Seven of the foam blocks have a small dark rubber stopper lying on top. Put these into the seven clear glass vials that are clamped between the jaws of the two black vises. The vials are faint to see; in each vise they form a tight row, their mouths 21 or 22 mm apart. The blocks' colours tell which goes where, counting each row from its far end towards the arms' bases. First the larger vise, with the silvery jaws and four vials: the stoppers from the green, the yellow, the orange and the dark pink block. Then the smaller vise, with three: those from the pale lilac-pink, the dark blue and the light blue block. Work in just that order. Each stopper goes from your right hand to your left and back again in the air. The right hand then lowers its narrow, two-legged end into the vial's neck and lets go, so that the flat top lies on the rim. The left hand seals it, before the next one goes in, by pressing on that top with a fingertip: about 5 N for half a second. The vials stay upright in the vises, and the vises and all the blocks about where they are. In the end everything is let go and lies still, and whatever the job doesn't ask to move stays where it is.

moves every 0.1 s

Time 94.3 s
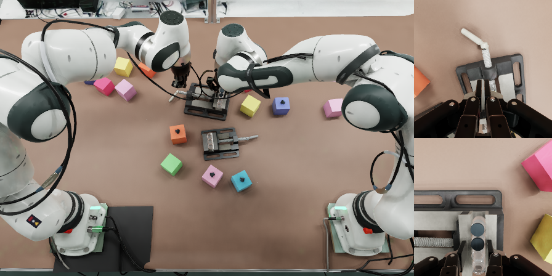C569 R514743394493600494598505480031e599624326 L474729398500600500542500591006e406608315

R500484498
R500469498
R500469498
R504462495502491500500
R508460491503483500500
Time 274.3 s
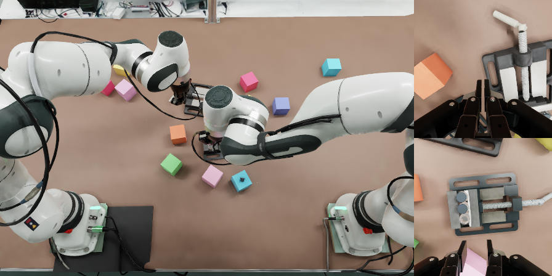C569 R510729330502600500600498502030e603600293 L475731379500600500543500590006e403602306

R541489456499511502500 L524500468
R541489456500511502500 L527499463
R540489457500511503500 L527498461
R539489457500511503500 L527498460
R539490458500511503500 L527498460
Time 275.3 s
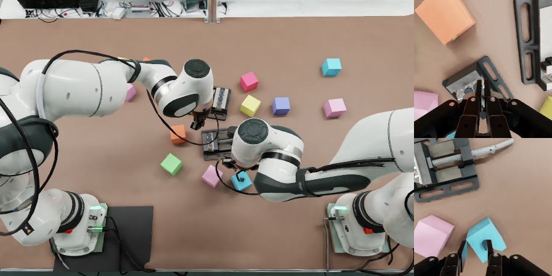C569 R529729307502600499599498488030e618592278 L494731353501600499543500590006e408601300

R515520485500507502500 L520500472
R510513489500506502500 L516510477
R505506493500505502500 L512518484
R502503495500504502500 L510524488
R501502496500504502500 L510526490
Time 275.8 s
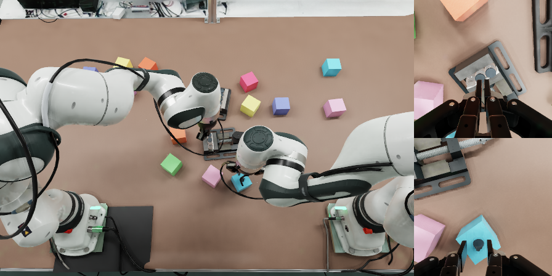C569 R532733304502600499599498486030e618592277 L499734345501600500544500590006e410601298

R501502496500504502500 L510525492
R501502496499504502500 L509519494
R502501496499503502500 L508516497
R502500497 L506513499
R501499498 L506510501
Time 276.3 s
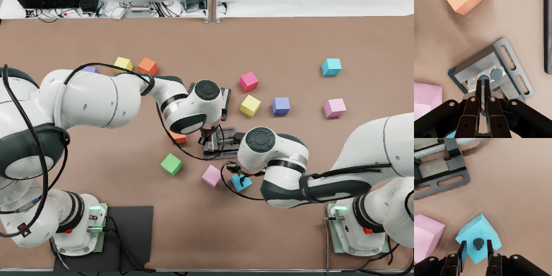C569 R532734303500600499599500483030e618592277 L500739343501600500544500590006e413603300

R501498499 L505510501
R501497500 L505510501
R501497501 L505510501
R501497501 L505509501
R501497501 L505509501
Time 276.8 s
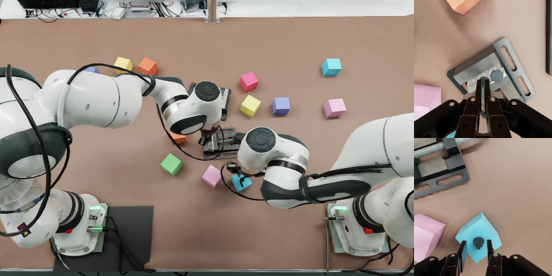C569 R532734303500600498598500482030e618592277 L500740343501600500544500590006e413604300

R501497501 L505508501
R501497501 L505508501
R501498501 L505507501
R502499501 L505507501
R502500500 L505507501
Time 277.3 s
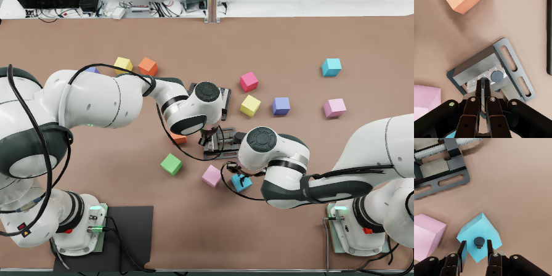C569 R532733303499600499598500482030e619591277 L500741343501600500543500590006e414604300

L505508501
L505508501
L504506502
L503504504
L503504505
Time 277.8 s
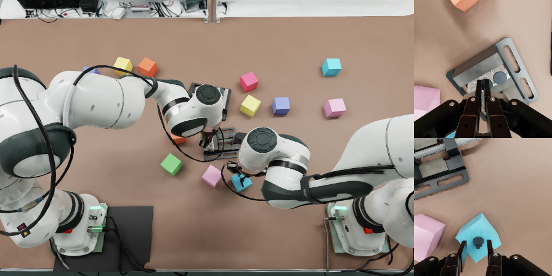C569 R532733303500600499598500483030e619591277 L500743342500600500542500591006e415605301

L503504505
L504503504
L504503503
L504503503
L504503503
L504503503
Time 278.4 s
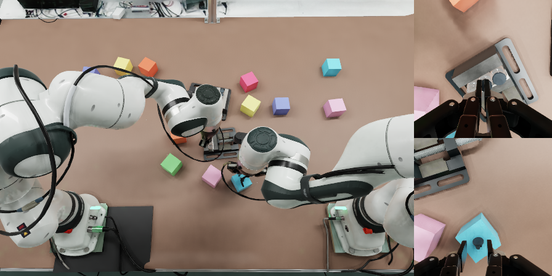C569 R532733303500600499599500483030e619591277 L500743342500600500542500591006e415605301

L504503503
L503503503
L503503503
L502503502
L501503502
L501503501
L501502501
L501502501
L501502501
L501502501
L500502501
L500502501
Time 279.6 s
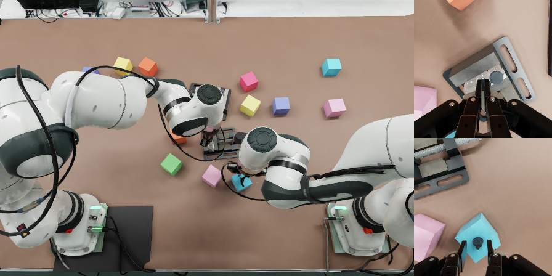C569 R532734303500600499599500483030e619591277 L501743343501600501542499591006e415606301

L500502501
L500502501
R499507500499500500500 L500502501
R499514500498499500500 L500502500
R499520500 L500502500
R499526500 L500502500
R497527500 L500496500
R496526500 L500490500
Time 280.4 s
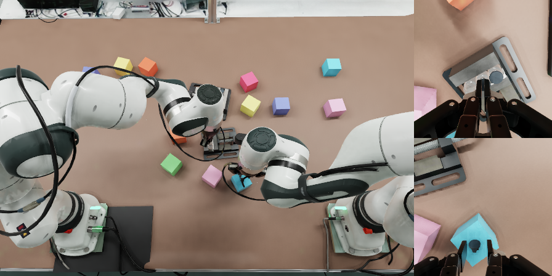C569 R533737303501600497599499483030e617592278 L501743343501600501542499591006e415605301

R495522501 L498478500499496498525
R495518502 L494470499499493495525
R495515503 L491467497499492495523
R495513503 L486465495498489491510
R495512503 L481467493497487489500
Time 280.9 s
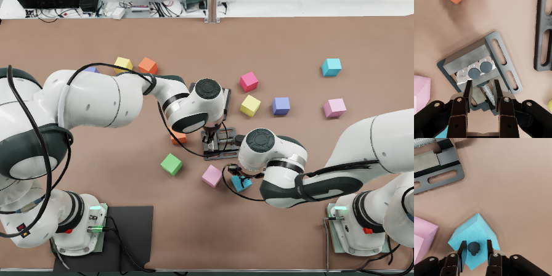C569 R533739302501600496599499483030e615593280 L504737345506600502535496594032e413604299

R495512503 L477471492497487488500
R495512503 L477477491497490491500
R496512503 L477481490497492493500
R497511503 L479483489497493493500
R498508503 L480484489497493492500
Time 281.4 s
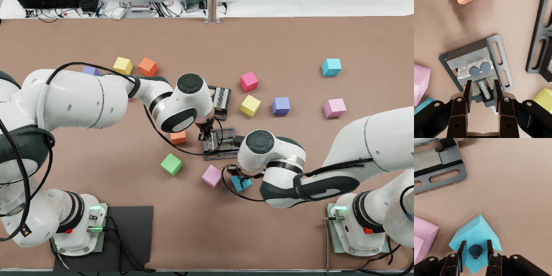C569 R533742303500600497599500485030e613593282 L501733346515599501522495597032e407600297

R499504502 L480484490497493492500
R498500502 L478484491497494492500
R498497501 L479484491498495493500
R498496500 L481485491499497495500
R498496500 L483487490499498496500
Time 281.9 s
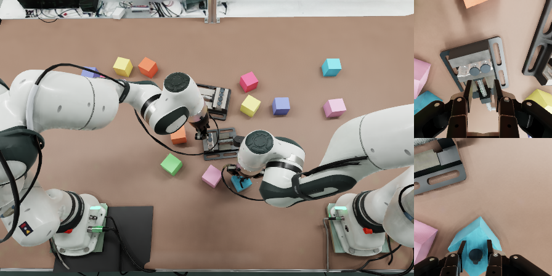C569 R532743303500600497599500484030e612594283 L498731347521598501515496599032e404598295

R499497500 L486488490499499497500
R500497499 L487489490
R501498499 L488490491
R501498499 L488490491
R501498499 L488490492
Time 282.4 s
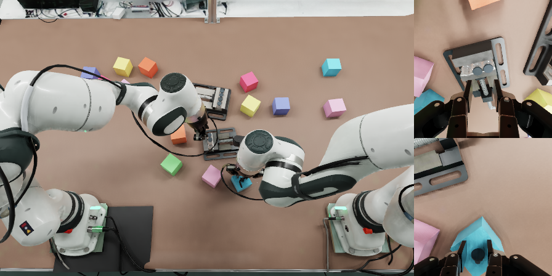C569 R532743304499600497599500484030e612594283 L497730346523597500514496599032e403597294

R501498499 L490492495
R502499499 L493494497
R502499499 L498497499
R502499499
R501498499 L503502500
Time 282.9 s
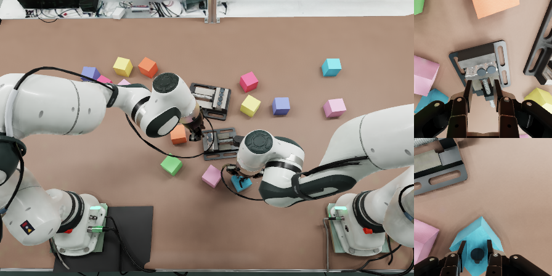C569 R532743303500600497599500484030e612594283 L494727344524597501514496599032e399595291

L504503501
L504503501
L503503501
L503503501
L503503501
L504503501
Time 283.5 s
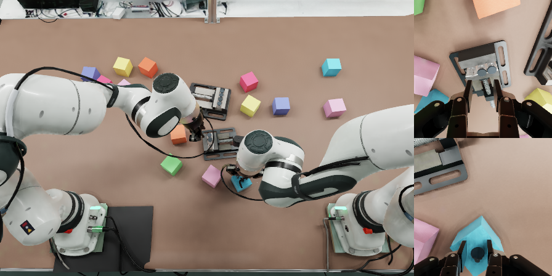C569 R532743303500600497599500484030e612594282 L494728344524597501514496599032e399595291

L504502502
L504501502
L503500502
L502500501
hold
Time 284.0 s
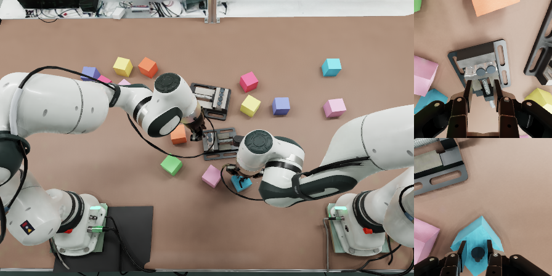C569 R532742303500600497599500484030e612594282 L495728344524597500514496599032e400595292

hold
hold
hold
R501501500500500500485 L495496505498494495500
R501501500500500500485 L492493510497488490500
R501501500500500500486 L486491515495484486500
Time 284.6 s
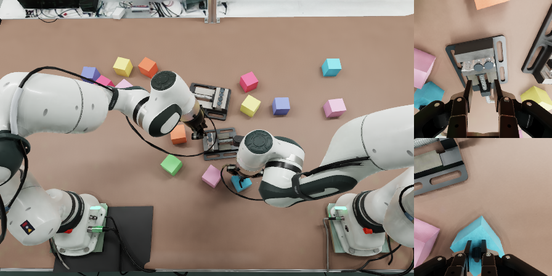C569 R532742303500600497599500484016e613594282 L496727346530595499506499600032e400595292

L479490517495482485500
R501487500 L474488516494482484500
R501473500500500501500 L473485514494482484500
R495462509500498504500 L475483512493483485500
R488456517499497507500 L477483511493485487500
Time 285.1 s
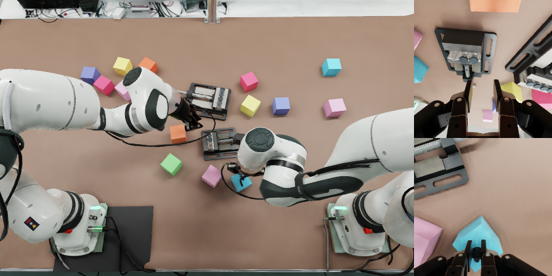C569 R532737305499600498599501484015e616593280 L491725354550586500483510598032e397595293

R486461520499496507500 L481485507494488489500
R483471529499495507500 L483485504493490489500
R478480535498495507500 L484485502492491489500
R474487538498494507500 L484485502492491488500
R470490541497494508500 L483484504491491488500
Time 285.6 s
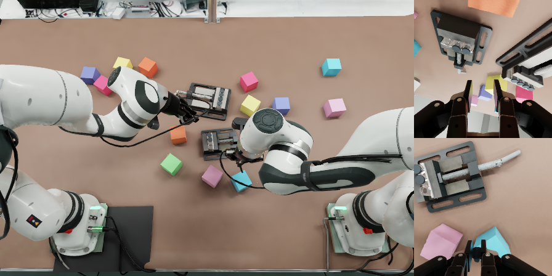C569 R528726315491600500599509488015e621591277 L487723359562579502470521593032e394594293

R467493542497494508500 L483484505490491487500
R464497542497494508500 L483484505490491487500
R462500543497494508500 L483484505490491487500
R460501545497494509500 L484484504490491487500
R460502545497494509500 L484484503490492487500
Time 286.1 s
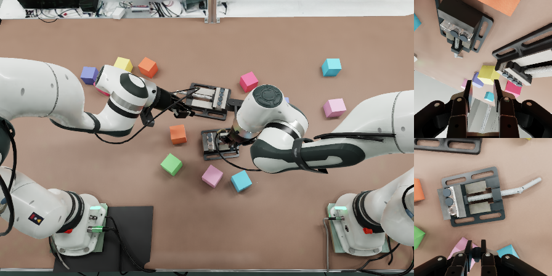C569 R520720329483599500598517494015e619592281 L484720364572569501463538585032e391594294

R459502547498494509500 L484483503490492486500
R459501548498495510500 L484483504489492486500
R459501548498495510500 L484483504489492486500
R459501549499495510500 L484483504489493486500
R460501550499494510500 L484484504488493486500
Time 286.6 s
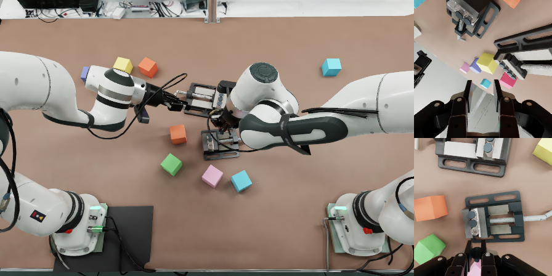C569 R511717344475597500597525499015e614595289 L480717368582557501462554575032e389594296

R460501549499494510500 L485486503487493487500
R460502550499494510500 L486487504486493487500
R460502551499495510500 L487489504485493487500
R460502550499495510500 L488490505485493487500
R460502550499495510500 L489491506484494486500
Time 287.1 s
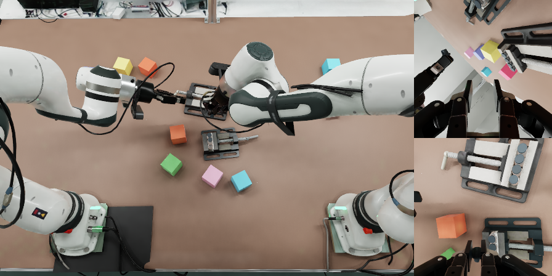C569 R502713360466594500594534505015e610599297 L476713372590544502465569564032e387594299

R460501550499495510500 L490492507483494486500
R461501549499494510500 L491492508484495486500
R461501548499494510500 L496493509484495487500
R463502546498494510500 L502493509484496487500
R466503542498495510500 L506494508485497488500
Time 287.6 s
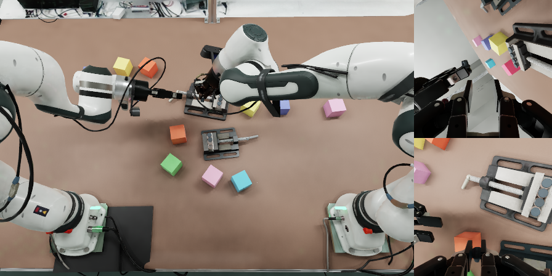C569 R493710374458591501590541510015e606604305 L474711375595530501473583549032e386596305

R469504537498496509500 L507495507487497490500
R475506527498497507500 L505497505490498493500
R481507518497497505500 L508498502491499494500
R485508512497497504500 L510497500492499494500
R488508509497498504500 L512497499493499494500
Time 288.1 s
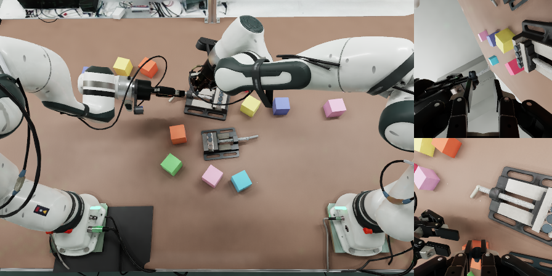C569 R489709380455589501589544512015e603608310 L477711378597523502478588542032e387599309

R489509509497498504500 L513498498493500495500
R490509508497498504500 L513498497493500496500
R492510508498498503500 L512498497493500496500
R494509507 L512498497493500496500
R496506504 L512498496494501496500
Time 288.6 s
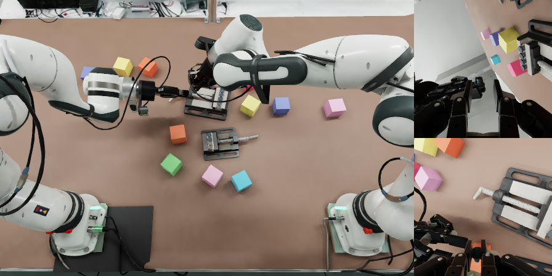C569 R487711383453588498587547512015e603610313 L481711378598520502481590538032e389600312

R497502500 L509498496495501496500
R499498498 L507498496495501497500
R501497497 L504497496496501498500
R503497497 L503497496496501498500
R504498498 L503496496496501498500
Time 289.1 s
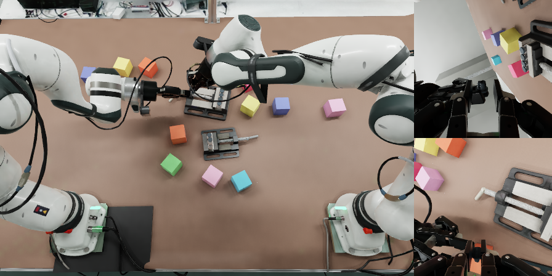C569 R485711383452588498587548513015e602611314 L482712378598519502482591537032e389601313

R504498498 L503496495496501498500
R504498498 L502497496497501499500
R504498498 L501499497
R504498498 L500500497
R504498498 L500500498
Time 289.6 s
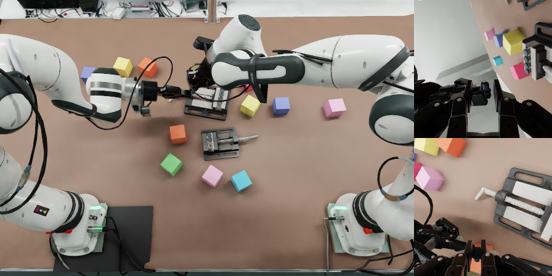C569 R485711383452588498587548513015e602611314 L483711377598517501483592534032e389601313

R504499498 L500500498
R504500498
R504501498
R503502499
R502501500
